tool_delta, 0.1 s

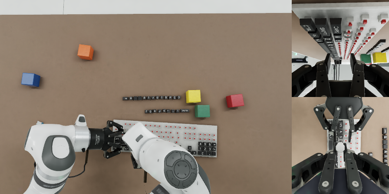R -50 718 -87, -34 94 2, 6 0 100, 15. L -75 803 -79, 82 57 -7, 8 0 100, 41. Camera 867, 0 99 11, 100 0 0

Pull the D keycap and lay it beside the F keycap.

R501500501500500500485 L482497502498500498501
